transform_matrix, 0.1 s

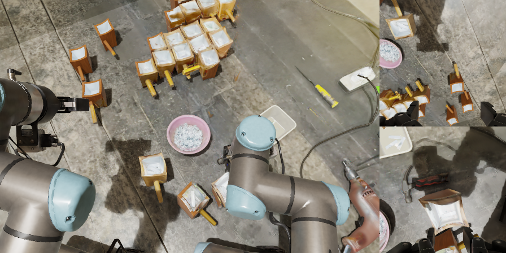R 268 -143 217, 0 0 -100, -96 -29 0, 44. L 379 284 443, 50 0 -87, -1 100 0, 88. Camera 29 4 1024, 45 -3 -89, -2 -100 2
right matrix: 0.294 -0.956 -0.003 0.268 -0.956 -0.294 0.002 -0.143 -0.003 0.002 -1.000 0.217; gripper: 0.044
left matrix: -0.866 -0.006 0.499 0.379 -0.005 1.000 0.005 0.284 -0.499 0.002 -0.866 0.443; gripper: 0.088

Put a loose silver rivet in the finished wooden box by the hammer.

done
